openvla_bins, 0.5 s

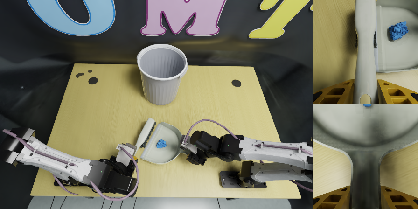R 153 224 824, -40 32 86, 43 -76 49, 27. L -110 224 769, 32 -22 92, 91 35 -23, 22. Camera 882, 2 -53 -85

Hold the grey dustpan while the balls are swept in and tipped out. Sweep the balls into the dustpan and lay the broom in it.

129 88 95 163 123 122 0 97 114 133 128 129 127 0
